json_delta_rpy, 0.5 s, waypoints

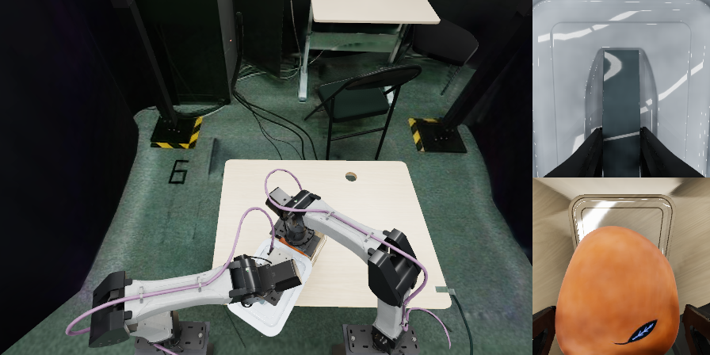R 254 -54 123, 0 -1 -100, -51 -86 1, 89. L 124 20 170, 30 -20 -93, -51 -86 2, 24. Camera -80 29 969, 57 1 -82, 2 -100 0

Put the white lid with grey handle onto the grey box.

{"right": {"position": {"x": 0.9, "y": -4.3, "z": 54.1}, "rotation": {"roll": -0.4, "pitch": 0.6, "yaw": 0.0}, "grip": 1.00}, "left": {"position": {"x": 8.4, "y": -2.0, "z": -7.1}, "rotation": {"roll": 1.3, "pitch": -0.3, "yaw": -0.5}, "grip": 0.00}}
